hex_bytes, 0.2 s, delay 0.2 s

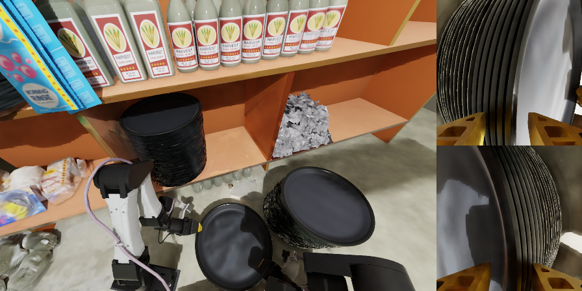R 126 735 86, -31 78 54, 66 59 -47, 31. L -150 736 229, 80 59 4, 59 -79 -16, 31. Camera 865, -5 69 72, 100 8 0

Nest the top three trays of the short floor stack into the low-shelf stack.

80B7E37EE811800805DBC81581F7F97DA80080CD81
